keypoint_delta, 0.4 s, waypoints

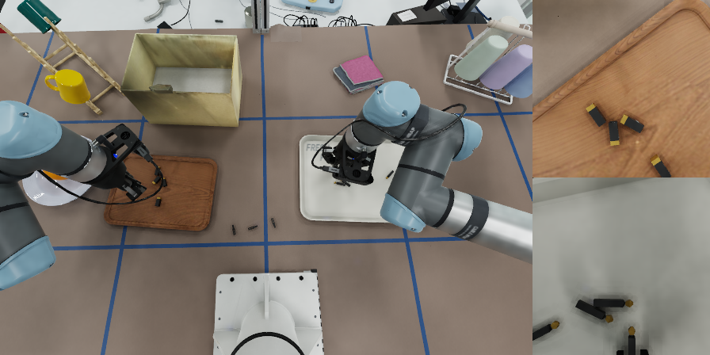R 216 630 233, 0 100 0, -97 0 23, 17. L -340 571 153, -1 100 0, 74 1 -68, 20. Camera 648, 0 95 30, 100 0 0

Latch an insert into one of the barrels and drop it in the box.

R500500500504500499496500501 L508551531507500500495500498
